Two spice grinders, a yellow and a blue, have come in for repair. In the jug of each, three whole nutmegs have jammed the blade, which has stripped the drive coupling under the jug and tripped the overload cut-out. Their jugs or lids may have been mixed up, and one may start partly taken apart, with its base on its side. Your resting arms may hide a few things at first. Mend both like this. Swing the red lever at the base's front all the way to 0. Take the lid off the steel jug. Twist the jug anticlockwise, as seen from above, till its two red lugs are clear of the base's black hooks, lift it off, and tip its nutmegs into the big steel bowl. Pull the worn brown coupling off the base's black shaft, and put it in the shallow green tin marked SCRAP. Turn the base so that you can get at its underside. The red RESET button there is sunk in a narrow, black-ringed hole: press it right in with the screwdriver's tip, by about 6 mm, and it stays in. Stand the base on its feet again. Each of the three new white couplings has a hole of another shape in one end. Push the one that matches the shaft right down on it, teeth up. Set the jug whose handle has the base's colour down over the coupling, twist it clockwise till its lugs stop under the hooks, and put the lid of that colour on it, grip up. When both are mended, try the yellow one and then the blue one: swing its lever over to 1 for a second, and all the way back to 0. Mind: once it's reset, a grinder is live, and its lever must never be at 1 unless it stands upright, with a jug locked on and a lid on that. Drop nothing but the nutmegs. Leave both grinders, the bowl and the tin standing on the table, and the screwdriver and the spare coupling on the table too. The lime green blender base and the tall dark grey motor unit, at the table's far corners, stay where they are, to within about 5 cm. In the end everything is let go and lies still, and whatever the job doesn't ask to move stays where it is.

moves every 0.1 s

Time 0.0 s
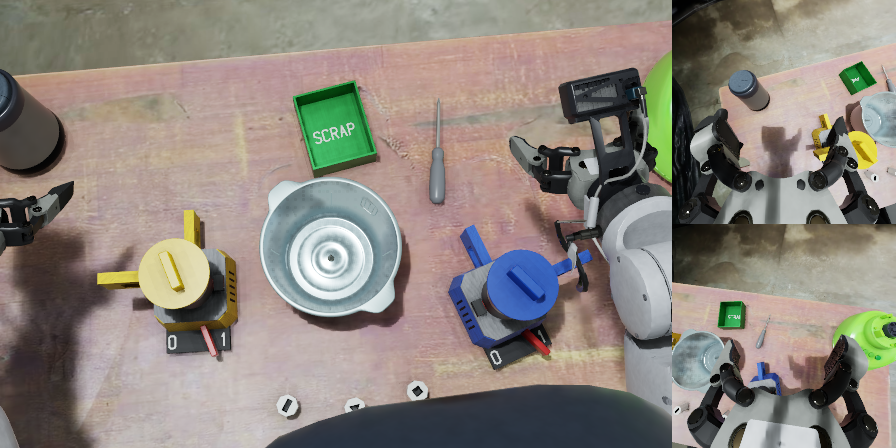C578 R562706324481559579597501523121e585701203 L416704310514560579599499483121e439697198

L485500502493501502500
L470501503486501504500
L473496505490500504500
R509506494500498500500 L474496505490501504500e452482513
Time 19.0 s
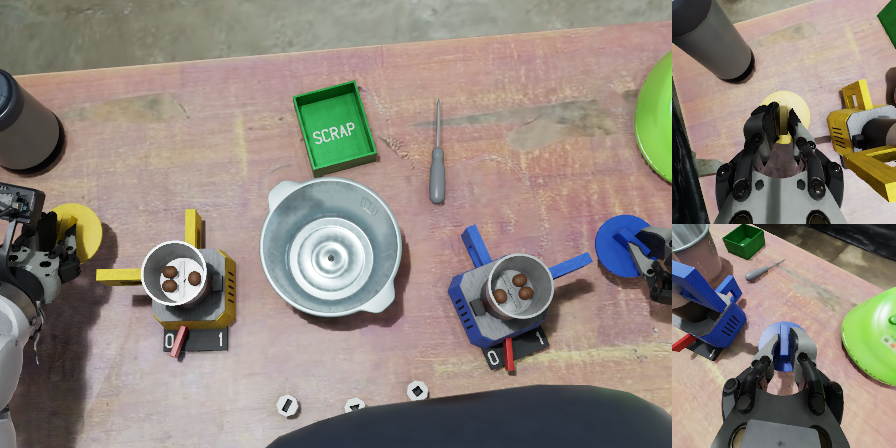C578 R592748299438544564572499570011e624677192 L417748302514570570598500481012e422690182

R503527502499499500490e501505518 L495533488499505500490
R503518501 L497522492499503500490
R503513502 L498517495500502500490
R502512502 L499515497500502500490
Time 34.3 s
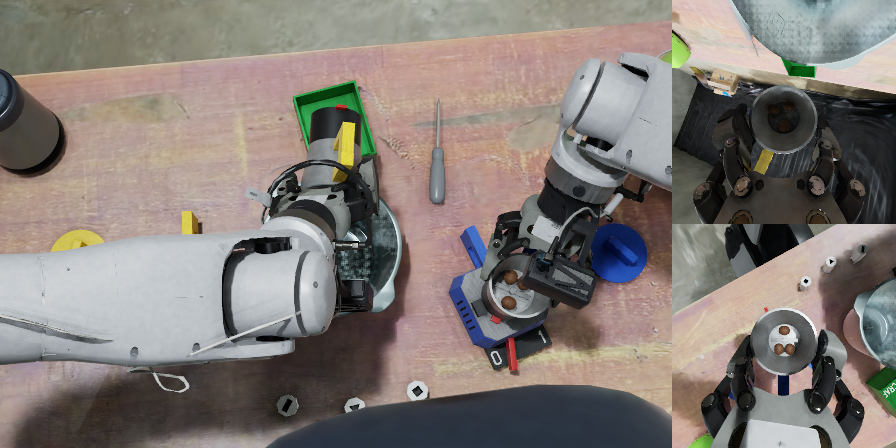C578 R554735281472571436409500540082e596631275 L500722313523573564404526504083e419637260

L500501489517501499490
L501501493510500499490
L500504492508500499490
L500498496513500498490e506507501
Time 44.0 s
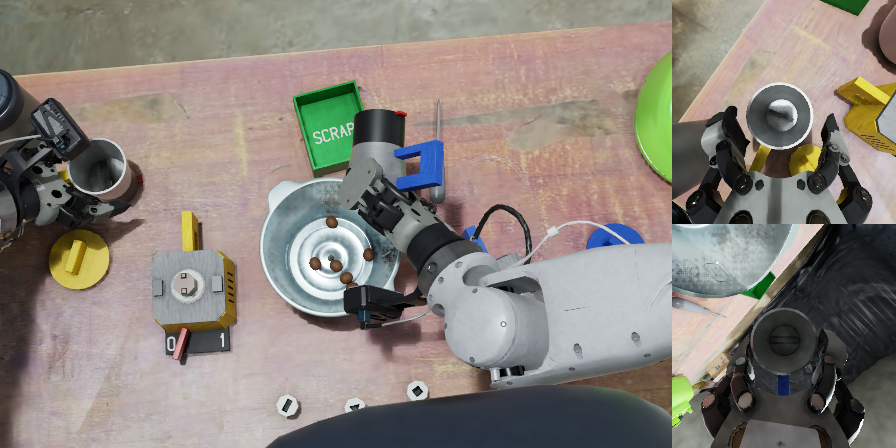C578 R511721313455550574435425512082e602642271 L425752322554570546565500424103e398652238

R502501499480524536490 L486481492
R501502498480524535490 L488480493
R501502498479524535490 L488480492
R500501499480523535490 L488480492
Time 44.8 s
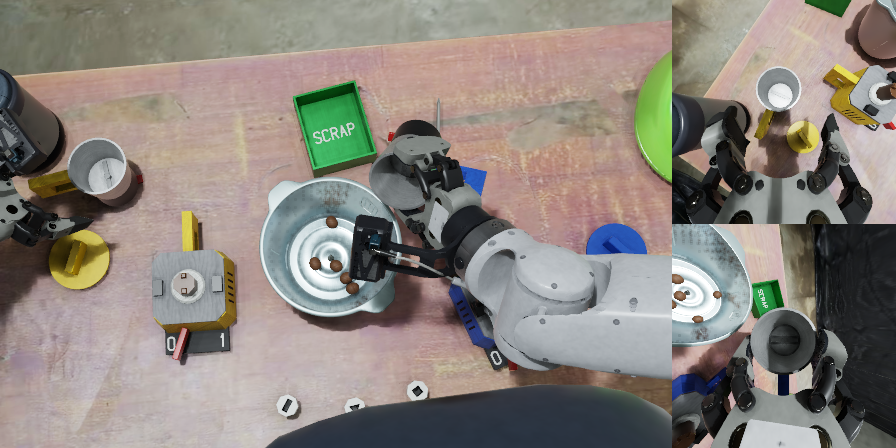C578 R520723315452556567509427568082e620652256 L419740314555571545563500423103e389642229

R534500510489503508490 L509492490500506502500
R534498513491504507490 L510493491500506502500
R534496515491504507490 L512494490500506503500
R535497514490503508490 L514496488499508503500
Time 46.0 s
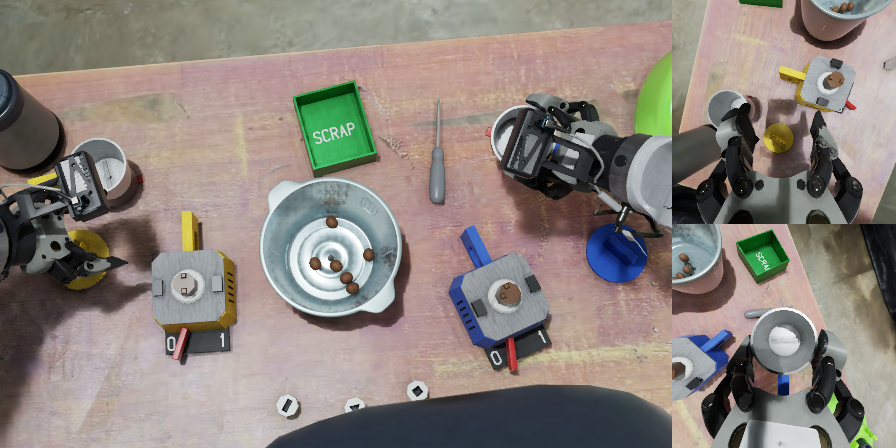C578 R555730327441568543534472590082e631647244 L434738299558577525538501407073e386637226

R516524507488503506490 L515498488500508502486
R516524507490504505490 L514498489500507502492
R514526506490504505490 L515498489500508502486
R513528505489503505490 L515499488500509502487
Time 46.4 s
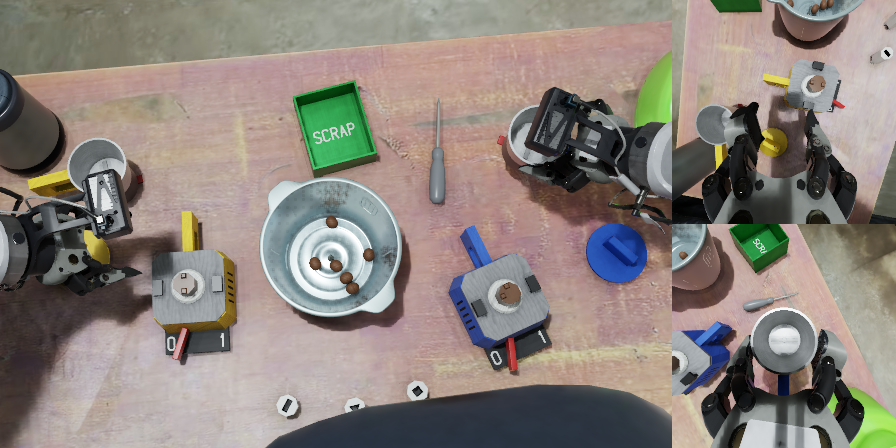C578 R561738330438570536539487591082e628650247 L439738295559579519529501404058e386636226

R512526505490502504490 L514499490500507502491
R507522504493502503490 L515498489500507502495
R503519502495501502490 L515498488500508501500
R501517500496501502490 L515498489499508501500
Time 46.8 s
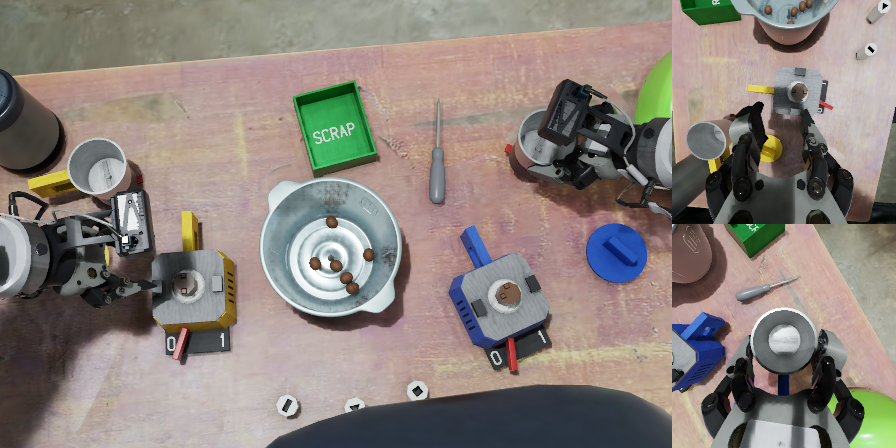C578 R566748331437571530542499591083e623654252 L445738289559580511517501402046e387636227

R499510500 L509498495500505501500
R497507500 L507498497501504501500
R496505500 L507499496500504501500
R497506499 L507499496500504500500
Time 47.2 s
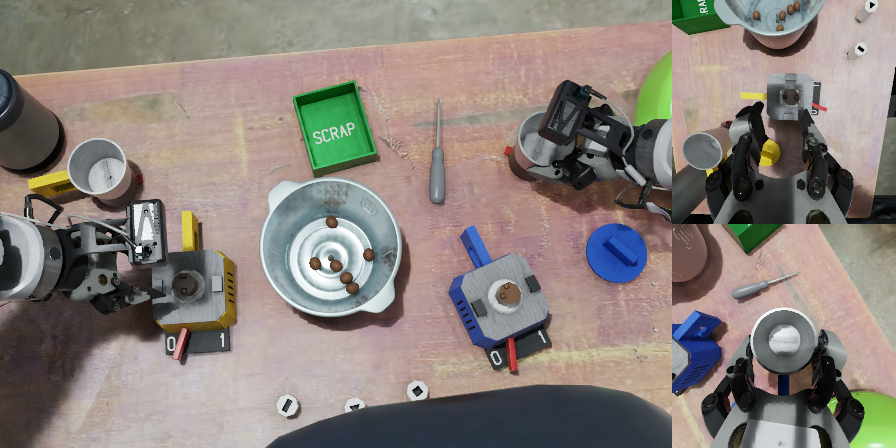C578 R566751332436571530543500590083e621656253 L448738287558581507512500401046e387635228

R497505499 L507499497500503500500
R496505499 L506499496500503501500
R496505499 L507499496500503501500
R496505499 L507498497501503500500
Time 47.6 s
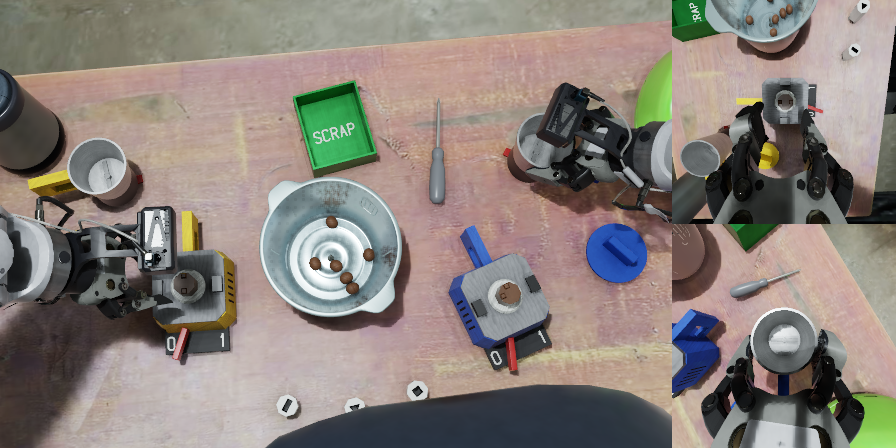C578 R566752332436571530543500590083e620657253 L451738285558581504508500400046e387635228

R497503499 L504499498
R496502499500499500522 L502499500
R497502498500499500522 L501499501
R497501498500499501520 L501499501
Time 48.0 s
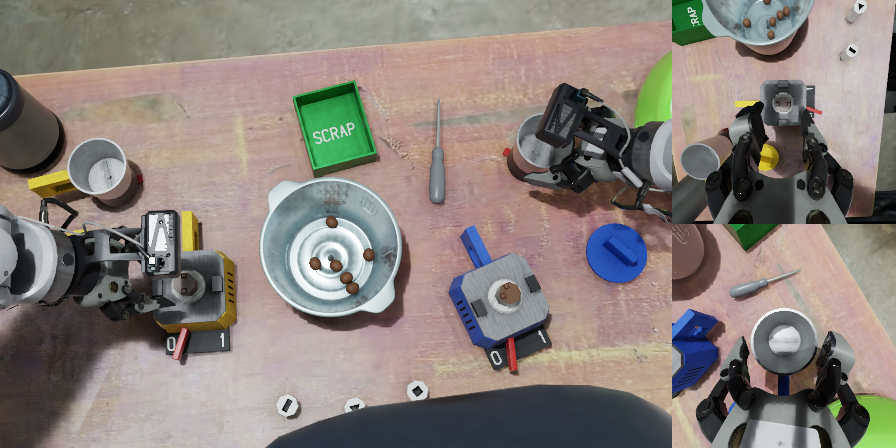C578 R566752332436571530542500591100e620657253 L451738284559581504507500400046e387635228

R497501498499500501505 L501499502
R498502498 L500499502
R497502498
R497501499
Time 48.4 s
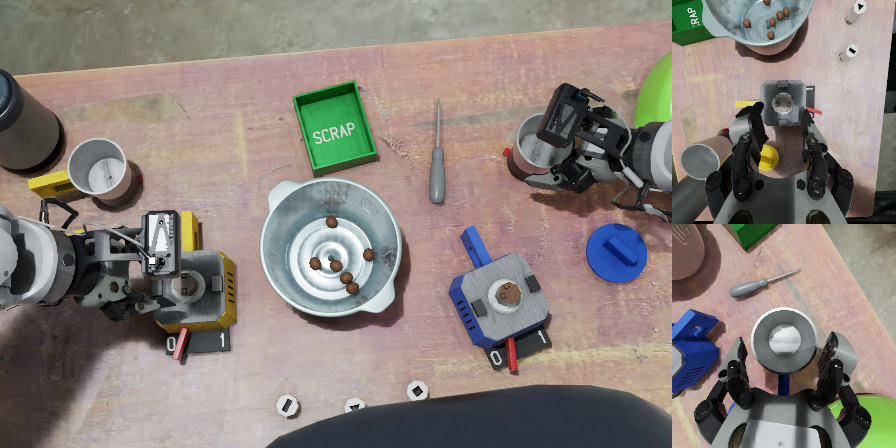C578 R566753332436571530543500590103e620657253 L451738284559581504507500400046e387635228

R497501499
R497501499
R497501499
R497501499
R498501499
R499501499
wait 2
R508489494
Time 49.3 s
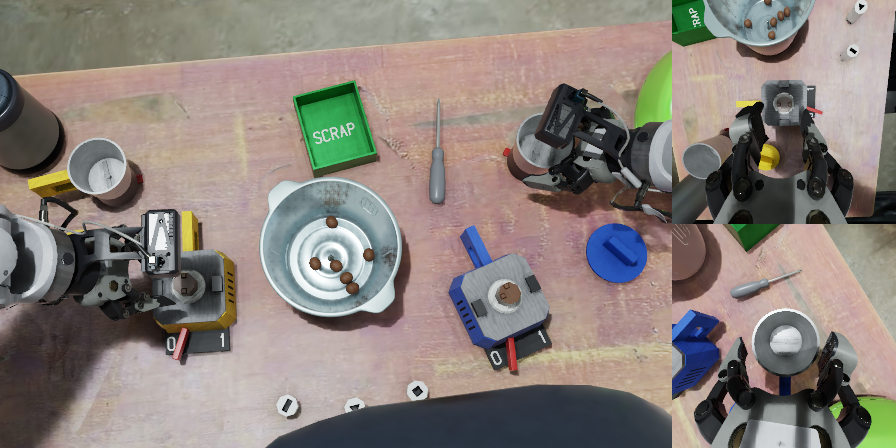C578 R566752331436571529542501591103e620657253 L451738285558581504507500400046e387635228

R517478490
R519479494
R520478494
R520474490501500499500
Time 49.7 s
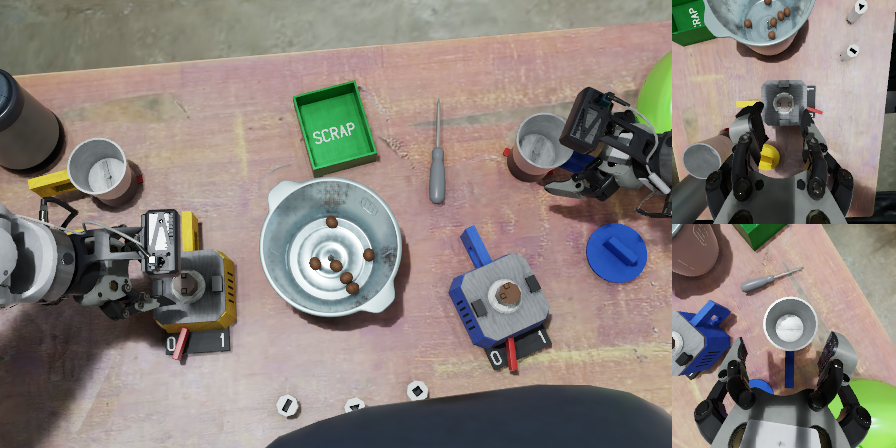C578 R571746328436571528542502591103e626653249 L451738285558581504507500400046e387635228

R517479494
R507485488499500495500
R496488478496499490500 Le502495505
R488488472495499488500 L502505500e504497508
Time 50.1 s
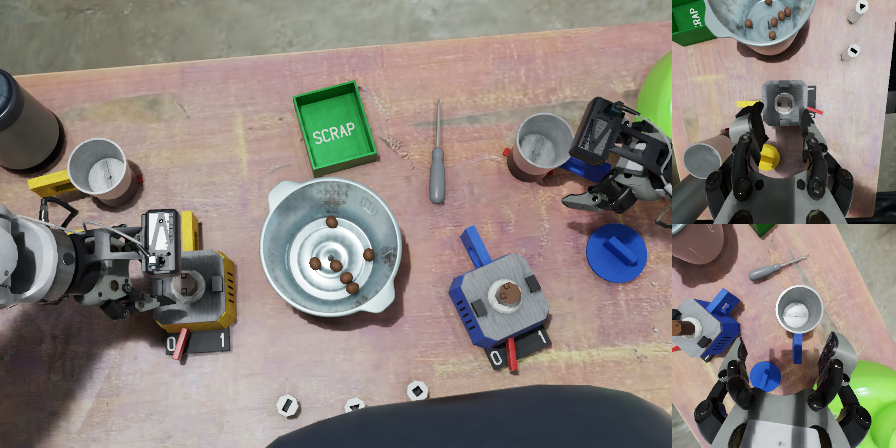C578 R574740320444579526542500591103e632647243 L452738285558581505507501400046e388635229

R483492469494499486500 L504510499499501501500
R484494476496498490500 L503511498
R483494477496498490476 L503511498
R485497473494499487476 L503512497
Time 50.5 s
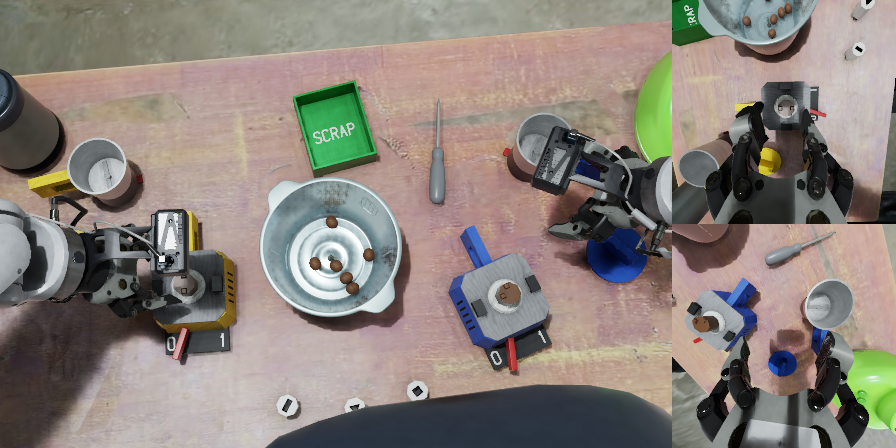C578 R570740309459589519541499591090e634644241 L453741286558582504506501400046e389636232

R483495476495498490484 L503510497
R482495477496498490467 L502509497
R481496473494498487469 L502509497
R480496475495497491479e494507508 L502508497
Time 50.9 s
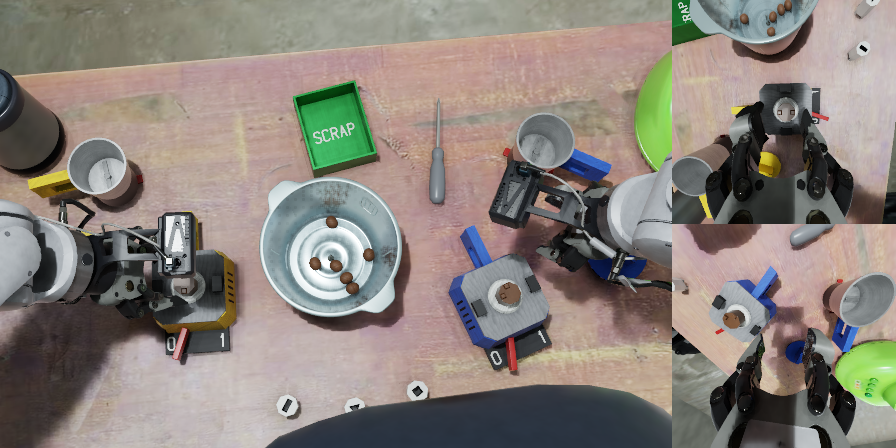C578 R564739299475596511539499592053e632644244 L454744285558582504506501400046e391637234

R480496478496497491491e492509510 L502508497
R484498476495499489495 L501508498
R479497476495497491500 L501508497
R487498487497498495500 L501505497
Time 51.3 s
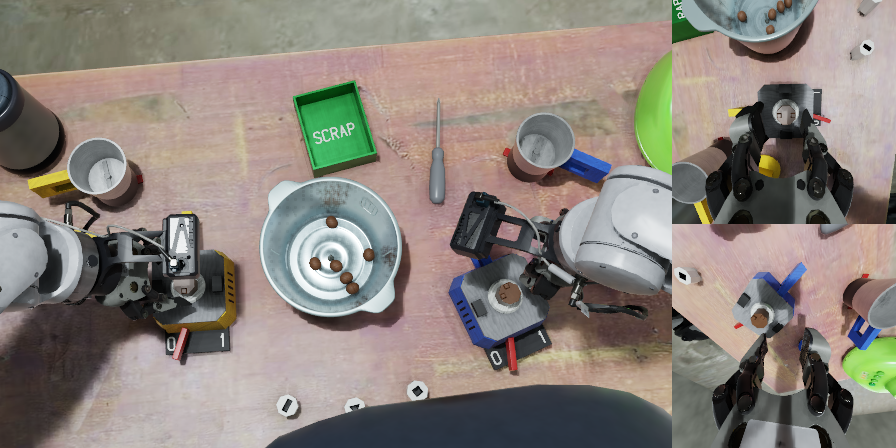C578 R559738290489599505538500593047e629646248 L455747286558582504506501400046e391638235

R490498490498498496500 L501504497
R493498490498499495500 L501505498
R490498489497499495500 L501505498
R492498491498499496500 L500504497
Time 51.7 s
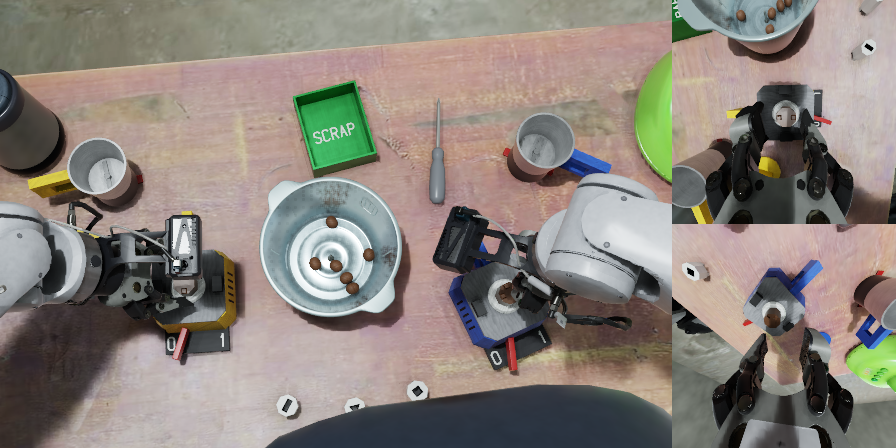C578 R557738285496600501537500593047e626648252 L455748286558582504506500400046e392639235

R493498493499499497500 L500504497
R495498494499499497500 L500504497
R495498495499499497500 L500503498
R495498494499499497500 L500503498
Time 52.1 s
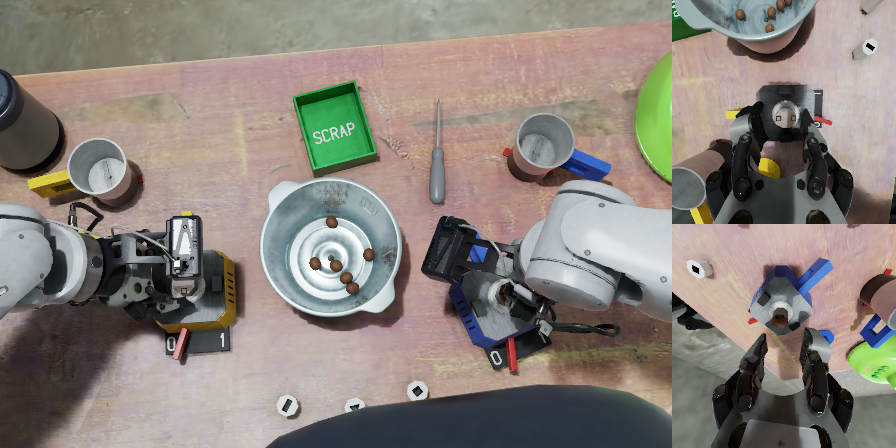C578 R555737283500600500536500593047e623648254 L455748286558582504506500400046e392639235

R495499494499499498500 L501503497
R496499496e495492508 L501503497
R498499499e497492506 L500502497500500500460
R500498502 L500502497500500500460
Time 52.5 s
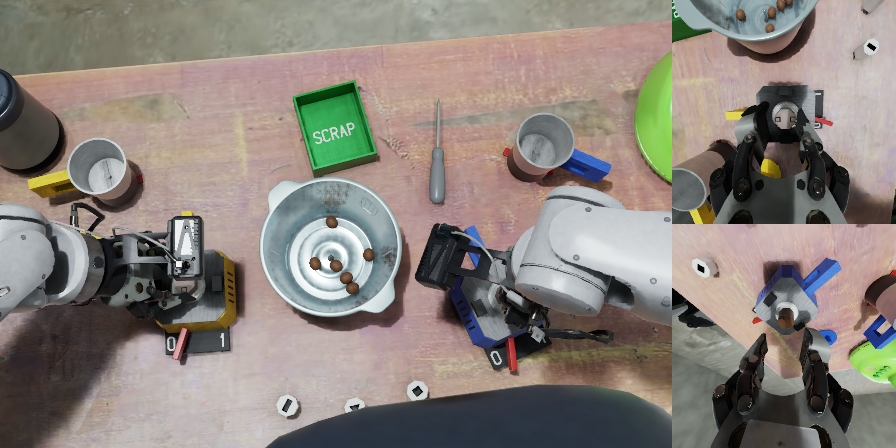C578 R554738281501600498536501593047e622647256 L456749286558582504506501400030e392640235

R500498502 L499502497499500500467
L499502498499500500474
L499502498499500500474
L500501498500500500474
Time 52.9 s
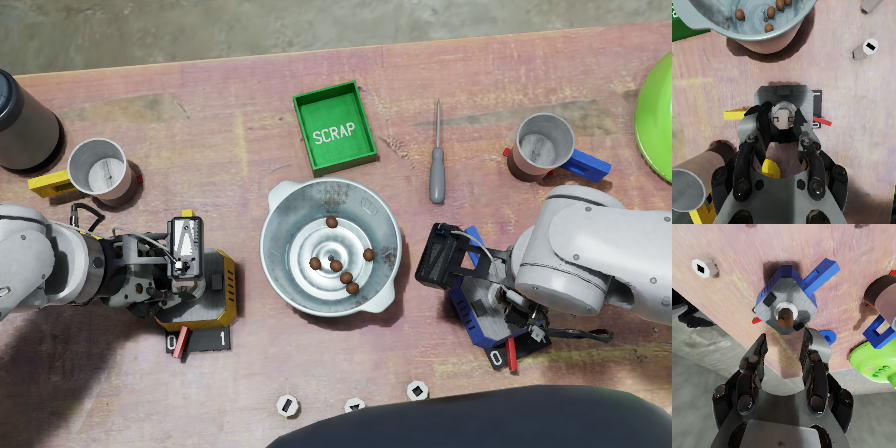C578 R554737281501600499536501593047e622646256 L455749285558582504506501400027e392640235

L500501498
L500502498
L499502498
L499502498
L499501498
L499501498
L499501498
L499501498
L499501498
L500501498
L500501498
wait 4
L500496499
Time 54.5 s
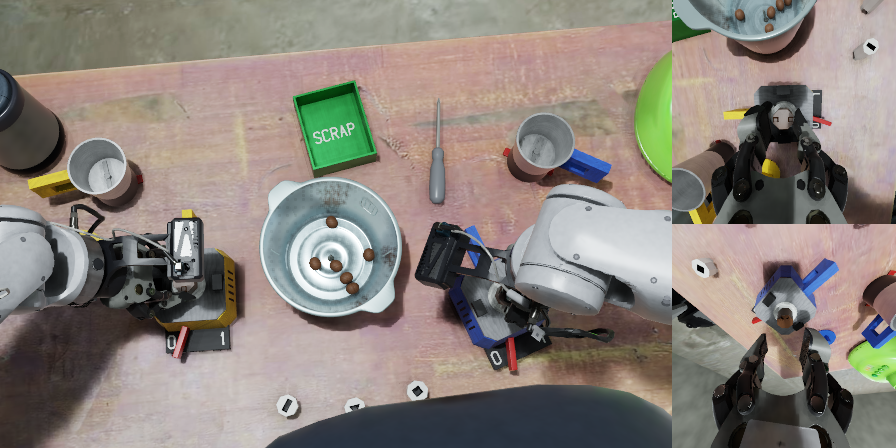C578 R554737281501600499536501593047e622646256 L455749285558581504506501400027e392639235

L500490499
L500485501
L500482504
Re498493505 L509482515500494501490
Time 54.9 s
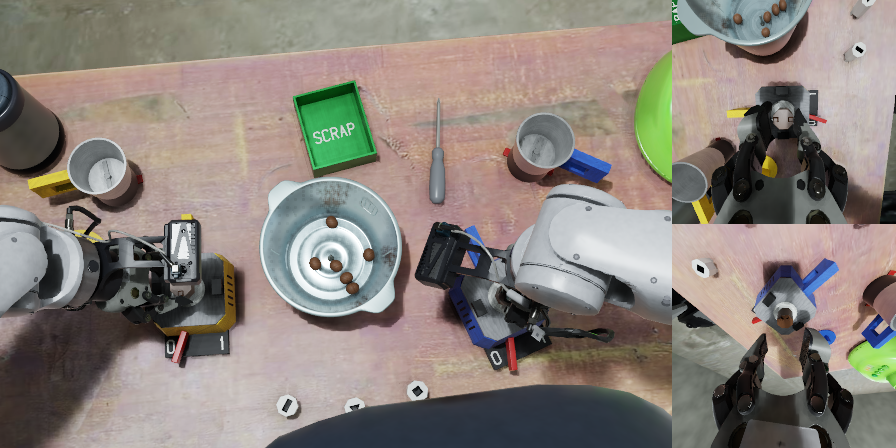C578 R554737281501600499536501593047e622646256 L455745284557582504508499400027e391637234

Re498492505 L519481526500488502490
L525480530501488502490
L525482529501488502490
L525484531501487501490
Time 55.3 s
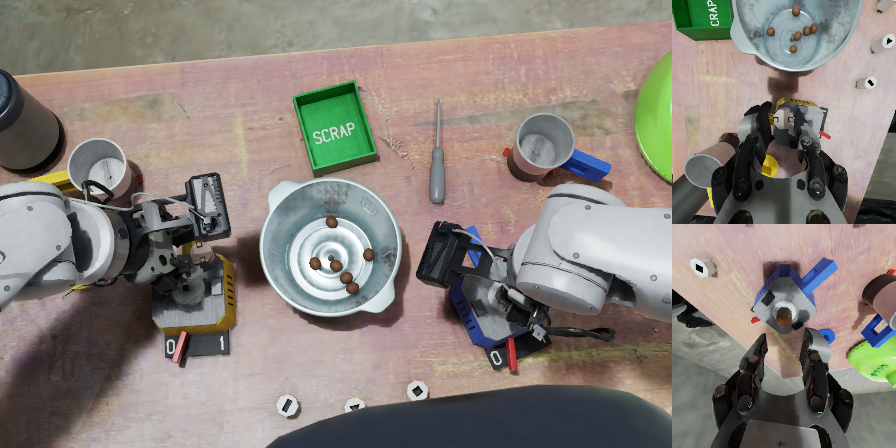C578 R554737282502600499536500593047e622644257 L463739294552584513527498404027e393636237

L525486529501487501490
L525490529501487501490
Re497494505 L527493530501487500490e514511514
Re497493505 L526494530501488500490e515513513
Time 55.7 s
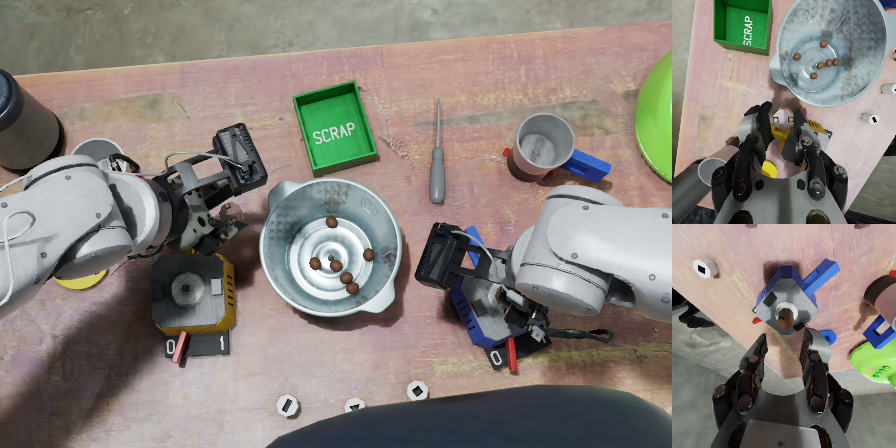C578 R554737281501600499536501593047e621643258 L472737306547585523545500410027e398639243

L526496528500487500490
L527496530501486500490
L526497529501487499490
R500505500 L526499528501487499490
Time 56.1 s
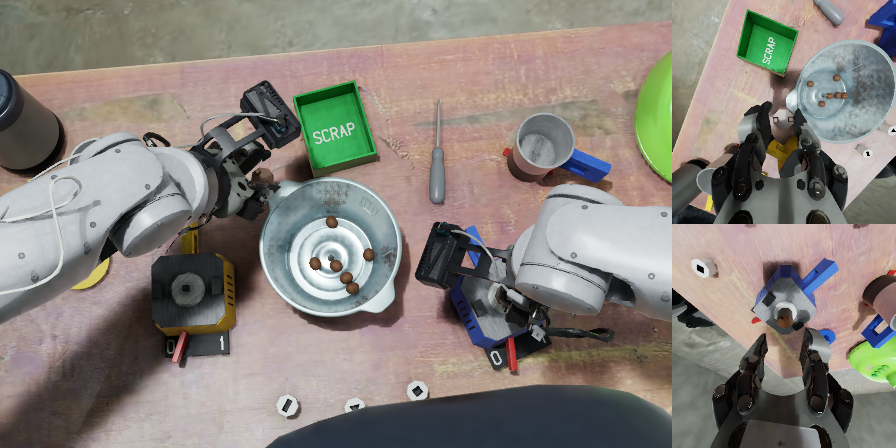C578 R554737281501600499535500593047e621642258 L481737317541585532561500421027e406643249

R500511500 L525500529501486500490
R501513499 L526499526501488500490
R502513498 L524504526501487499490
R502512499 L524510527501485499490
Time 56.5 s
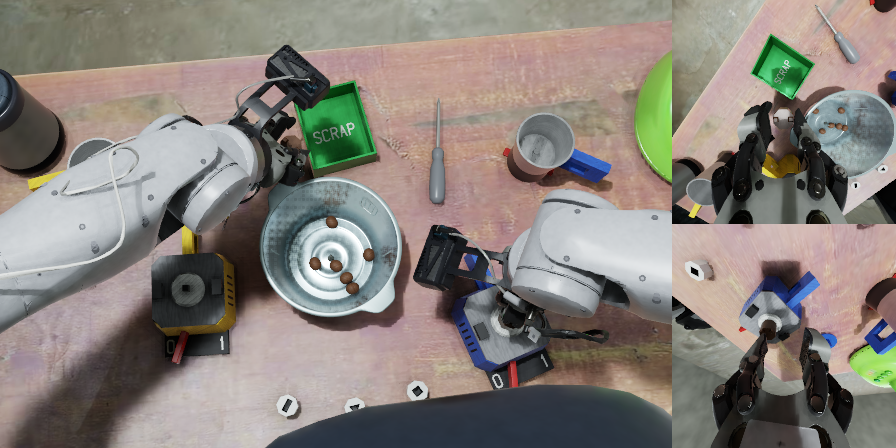C578 R554741282501600499535500593047e620644259 L489739328534585540576501435027e416648255

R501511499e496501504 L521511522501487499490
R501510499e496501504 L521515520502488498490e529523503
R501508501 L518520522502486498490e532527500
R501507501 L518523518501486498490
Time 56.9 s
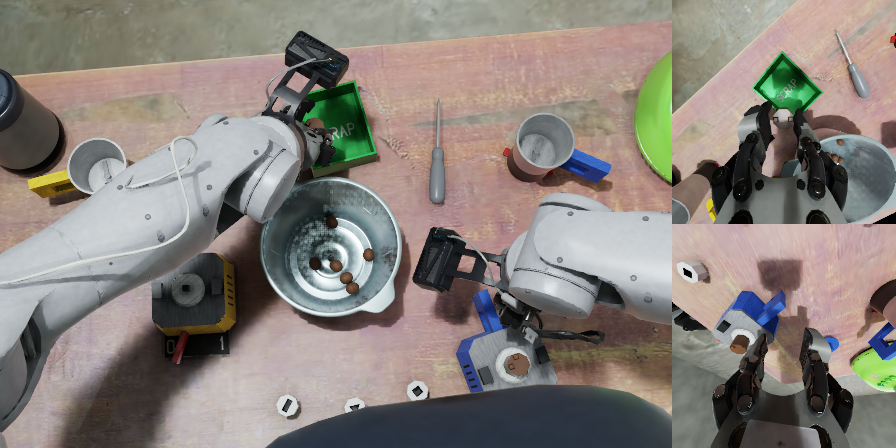C578 R554745282501600499536500593047e619644260 L496747336526584548587501450027e428657257

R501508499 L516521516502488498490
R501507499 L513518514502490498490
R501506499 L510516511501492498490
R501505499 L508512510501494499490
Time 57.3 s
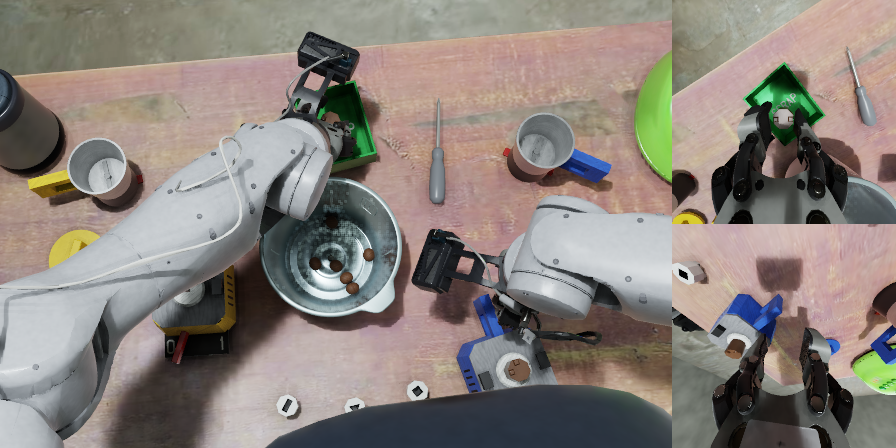C578 R554747281501600499535500594047e618645260 L501755341521583552592501461027e440663257

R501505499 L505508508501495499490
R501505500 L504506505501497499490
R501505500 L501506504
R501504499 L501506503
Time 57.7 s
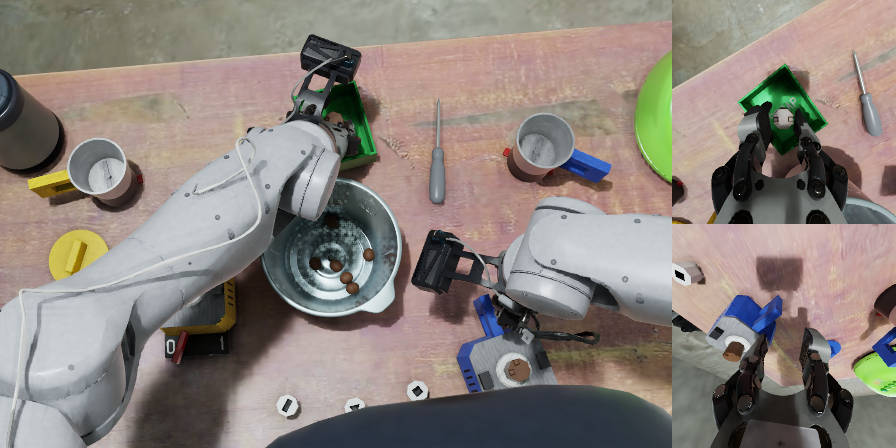C578 R554748282501600499536500593047e618646260 L501758342520582553593500464027e445665256

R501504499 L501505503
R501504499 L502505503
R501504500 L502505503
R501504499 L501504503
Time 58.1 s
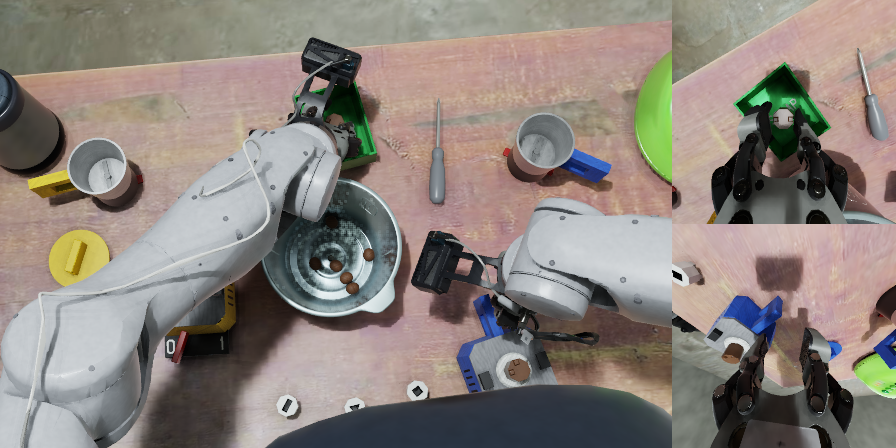C578 R554749282501600499536500593047e618646260 L502761343520582553594500465027e447666256

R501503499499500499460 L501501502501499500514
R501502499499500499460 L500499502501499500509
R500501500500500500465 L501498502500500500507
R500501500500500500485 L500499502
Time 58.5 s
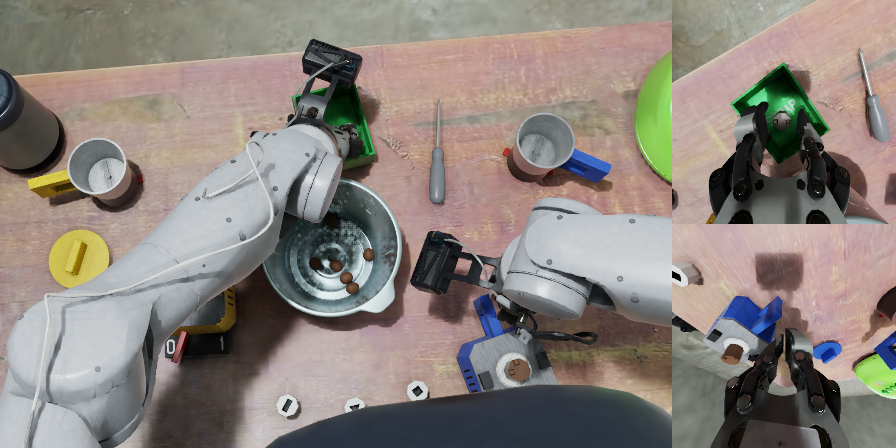C578 R554749282502600499536500593001e617646261 L502762343520582553594500465036e448667255

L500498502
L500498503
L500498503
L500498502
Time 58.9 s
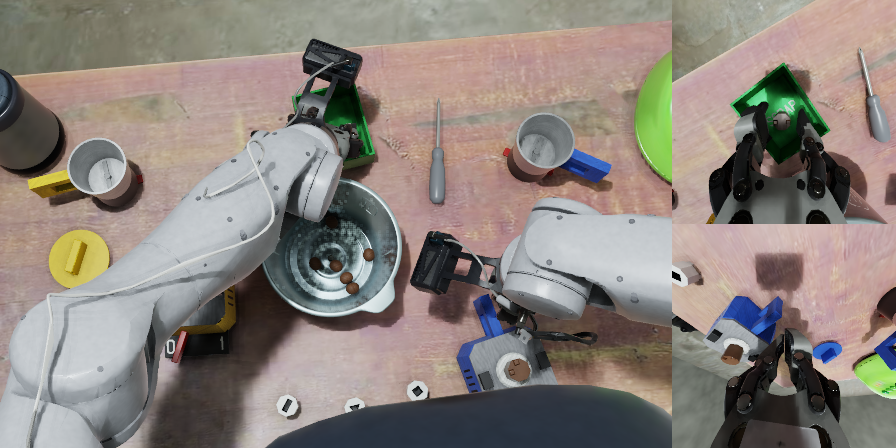C578 R554750282502600499536501593000e617647261 L502762343520582553594500465036e449667255

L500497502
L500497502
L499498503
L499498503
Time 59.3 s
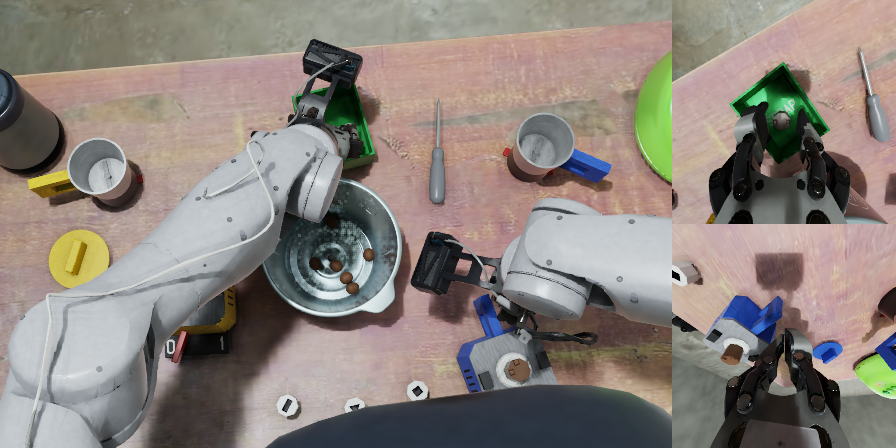C578 R554750281502600499536501593000e617647261 L502762343520582553594500465036e449667255

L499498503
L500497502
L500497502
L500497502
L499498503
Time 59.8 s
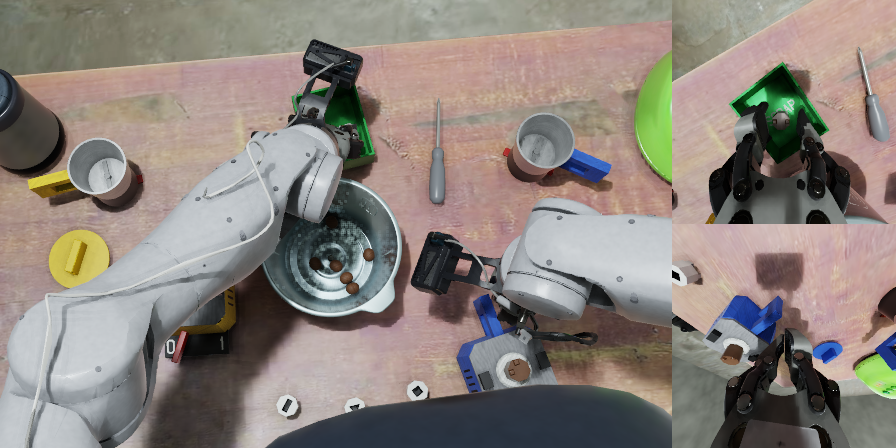C578 R554750281502600499536501593000e617647261 L502762343520582553594500465036e448667255

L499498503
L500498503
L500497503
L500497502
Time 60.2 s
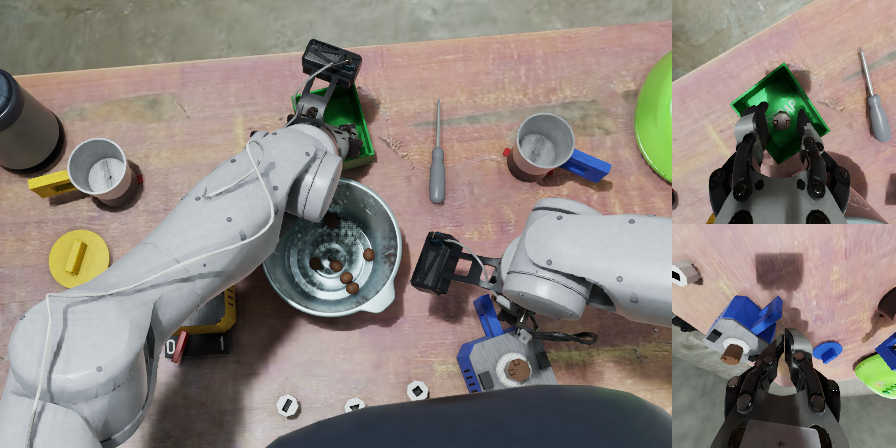C578 R554750281502600499536501593000e617647261 L502762343520582553594500465036e449667255

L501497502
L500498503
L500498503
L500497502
